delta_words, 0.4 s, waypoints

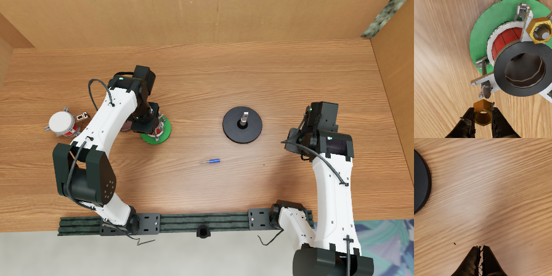R 278 733 228, 9 95 31, 95 1 -30, 0. L -199 782 301, 3 100 -6, 16 5 99, 15. Camera 907, -1 95 32, 100 1 0

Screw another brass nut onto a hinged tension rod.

R right 0 tipaway 0 L left 3 down 2 away 6 tipnear 1 close 15
